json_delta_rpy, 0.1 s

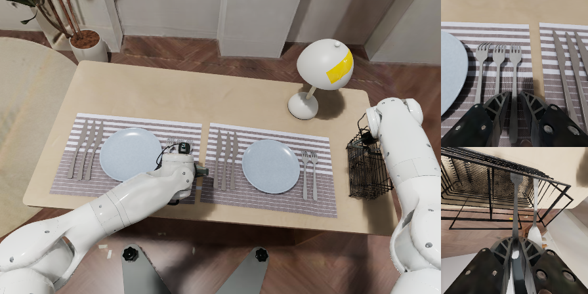R 566 -589 158, 19 -62 -76, 98 8 17, 12. L 516 54 4, 45 -5 -89, -4 -100 4, 18. Camera 148 9 849, 48 -7 -88, 1 -100 9

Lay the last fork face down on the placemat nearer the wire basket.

{"right": {"grip": 0.00}, "left": {"grip": 0.28}}
